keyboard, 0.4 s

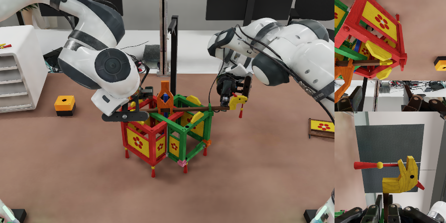R 206 592 847, -22 0 -97, -1 -100 0, 10. L -109 508 773, 0 71 70, -100 3 -3, 67. Camera 817, 0 59 81, 100 -1 0

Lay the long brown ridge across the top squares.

R> a1 x10
